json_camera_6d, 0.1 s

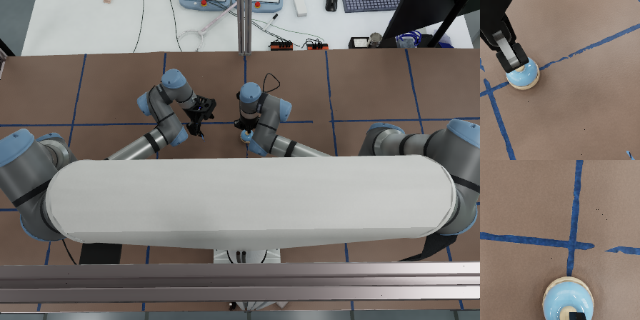R 39 -130 1646, 1 38 92, 99 -10 3, 0. L -140 -139 1590, 32 49 81, -43 84 -34, 88. Camera 1537, -2 -38 -92
{"right": {"position": [0.039, -0.130, 1.646], "rotation": [-0.102, -0.919, 0.381, 0.995, -0.099, 0.028], "gripper": 0.000}, "left": {"position": [-0.140, -0.139, 1.590], "rotation": [0.845, 0.236, -0.479, -0.427, 0.838, -0.341], "gripper": 0.088}}

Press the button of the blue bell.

{"right": {"position": [0.036, -0.129, 1.648], "rotation": [-0.104, -0.919, 0.379, 0.994, -0.100, 0.031], "gripper": 0.000}, "left": {"position": [-0.140, -0.140, 1.590], "rotation": [0.845, 0.236, -0.480, -0.427, 0.838, -0.340], "gripper": 0.088}}
